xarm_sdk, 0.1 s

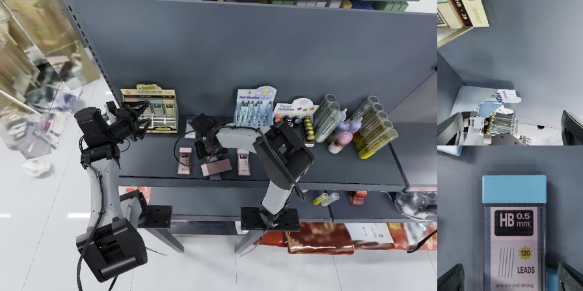R 260 -3 31, 30 12 -95, 30 -95 -3, 71. L 280 203 245, 81 -54 -22, 18 -12 98, 75. Camera -181 -26 844, 50 -1 -87, 2 -100 3
right.set_servo_cartesian([259.9, -3.4, 30.8, -178.1, -18.8, 16.8])
right.set_gripper_position(611)
left.set_servo_cartesian([280.1, 203.1, 245.5, 102.4, 0.2, 56.5])
left.set_gripper_position(647)

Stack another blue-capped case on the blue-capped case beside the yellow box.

right.set_servo_cartesian([263.7, -5.0, 21.0, -179.1, -16.3, 16.2])
right.set_gripper_position(619)
left.set_servo_cartesian([280.0, 202.9, 245.5, 102.4, 0.2, 56.5])
left.set_gripper_position(650)
